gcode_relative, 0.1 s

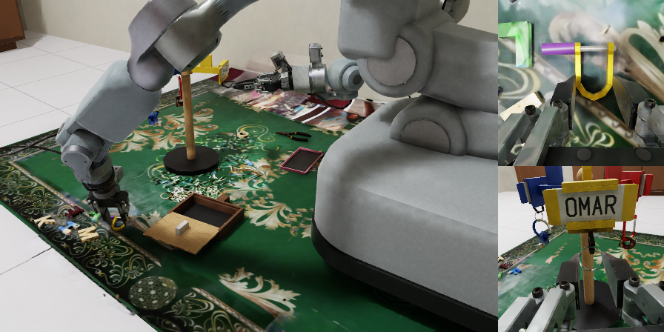R 402 -19 261, 91 38 -16, 38 -92 0, 23. L 466 397 13, 19 -29 -94, -84 -55 0, 35. Camera -365 993 696, 51 -71 -48, -81 -58 -1

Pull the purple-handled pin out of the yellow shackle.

T1 G91 G1 X1.5 Y1.2 Z-1.5 A0.0 B0.0 C0.0 S0.0
T2 G91 G1 X0.0 Y0.0 Z0.0 A0.0 B0.0 C0.0 S0.0
